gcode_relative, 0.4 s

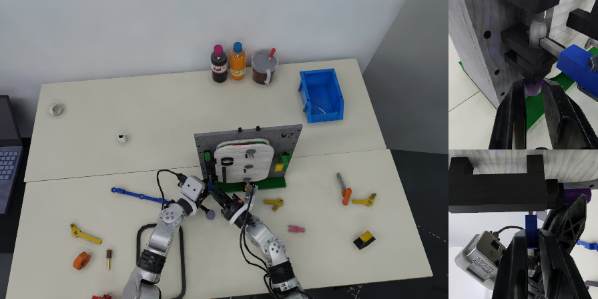R 393 48 136, 77 64 1, -1 2 -100, 9. L 427 57 95, 69 -62 -38, -67 -74 -1, 13. Camera 79 22 1017, 44 -2 -90, -8 -100 -2

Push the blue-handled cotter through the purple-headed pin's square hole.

T1 G91 G1 X-0.3 Y-0.5 Z0.4 A-4.2 B0.6 C0.2 S0.0
T2 G91 G1 X0.0 Y0.0 Z0.0 A0.0 B0.0 C0.0 S0.0
